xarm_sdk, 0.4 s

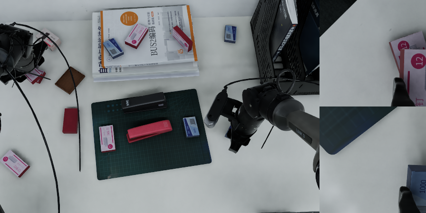R 248 -223 42, -1 -1 -100, 87 -50 -1, 33. L 442 332 57, 21 26 -94, 74 -67 -2, 36. Camera -3 -10 854, 38 -2 -93, -3 -100 0
right.set_servo_cartesian([248.2, -223.0, 42.1, -179.6, 0.6, 60.1])
right.set_gripper_position(280)
left.set_servo_cartesian([442.1, 331.6, 57.0, -178.9, -19.6, 47.3])
left.set_gripper_position(306)

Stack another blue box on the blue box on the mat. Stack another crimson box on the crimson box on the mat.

right.set_servo_cartesian([264.8, -178.7, 52.7, -179.6, 0.6, 39.5])
right.set_gripper_position(229)
left.set_servo_cartesian([400.3, 283.0, 60.8, -177.6, -18.4, 40.3])
left.set_gripper_position(257)
